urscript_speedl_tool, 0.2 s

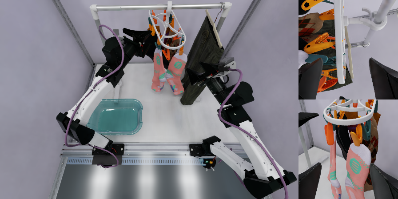R 188 422 404, -50 -30 81, 85 1 53, 69. L -16 372 536, 51 -11 85, 8 -98 -17, 70. Camera 865, -3 87 49, 100 3 0

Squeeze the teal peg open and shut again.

speedl(in_tool([0.000, 0.000, 0.000, 0.00, 0.00, 0.00]), a=5) # right
rq_move(47) # right
speedl(in_tool([-0.006, 0.011, -0.012, -0.01, -0.01, 0.01]), a=5) # left
rq_move(49) # left
